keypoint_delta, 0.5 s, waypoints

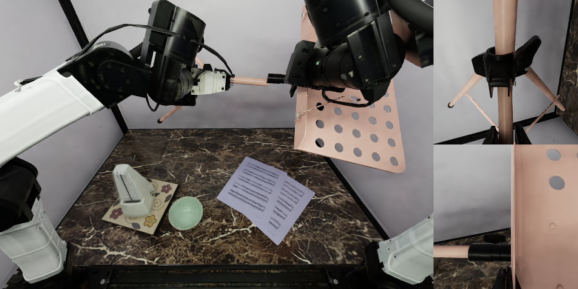R 183 102 373, 7 30 95, 98 17 -12, 3. L -74 136 424, 3 25 97, -6 97 -25, 14. Camera 580, -1 65 76, 100 1 0

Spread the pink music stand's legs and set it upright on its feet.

R506485498507489503497492503 L501502500496530491498470508
